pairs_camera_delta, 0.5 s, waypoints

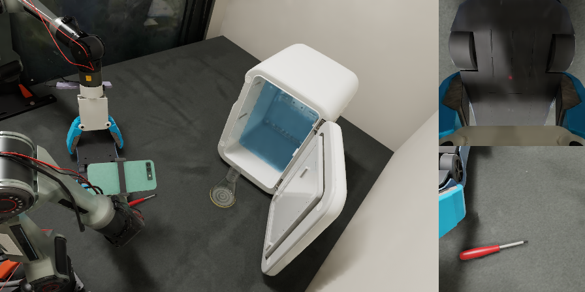R -327 102 844, -46 -13 88, 89 -11 44, 104. L -381 3 935, -17 81 57, 89 -12 44, 125. Camera 786, 27 -67 -69

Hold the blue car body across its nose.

R: position x=-1 y=+0 z=+0 rotation rx=+0.3 ry=-0.3 rz=-0.3 grip=-26 | L: position x=+10 y=-32 z=-31 rotation rx=-8.2 ry=+0.9 rz=-3.9 grip=-40
